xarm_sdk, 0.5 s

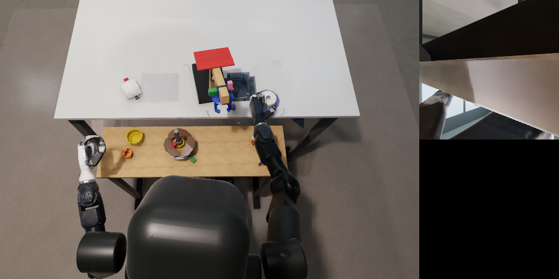R 641 -265 15, 73 -63 -27, 65 76 -1, 83, tips 0 68 171, 7 162 174, -6 102 117, -26 105 118, -44 107 116. L 384 370 144, 78 -59 22, 57 81 15, 0, tips -6 92 178, -5 120 179, 9 98 122, 27 101 123, 45 104 119. Camera 12 -37 1085, 37 1 -93, 4 -100 0
right.set_servo_cartesian([641.4, -265.3, 15.2, -177.9, 74.6, 141.4])
right.set_gripper_position(762)
right.move_thumb(0.0, 67.9, 170.9)
right.move_index(6.8, 161.7, 174.4)
right.move_middle(-6.4, 102.4, 117.5)
right.move_ring(-26.0, 104.9, 117.7)
right.move_little(-44.1, 107.3, 116.1)
left.set_servo_cartesian([384.0, 369.7, 144.3, 35.4, 74.7, -0.6])
left.set_gripper_position(0)
left.move_thumb(-6.3, 92.2, 178.3)
left.move_index(-4.8, 119.6, 179.0)
left.move_middle(9.4, 98.2, 121.7)
left.move_ring(26.6, 101.1, 123.5)
left.move_little(44.6, 104.2, 119.4)

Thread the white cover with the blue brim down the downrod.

right.set_servo_cartesian([647.4, -267.0, 19.5, -181.0, 74.7, 138.2])
right.set_gripper_position(817)
right.move_thumb(-0.1, 68.5, 170.9)
right.move_index(6.8, 161.6, 174.4)
right.move_ring(-26.0, 104.9, 117.6)
right.move_little(-44.1, 107.3, 116.0)
left.set_servo_cartesian([384.0, 369.6, 144.1, 35.2, 74.8, -0.7])
left.move_thumb(-6.3, 92.0, 178.3)
left.move_index(-4.8, 119.4, 178.9)
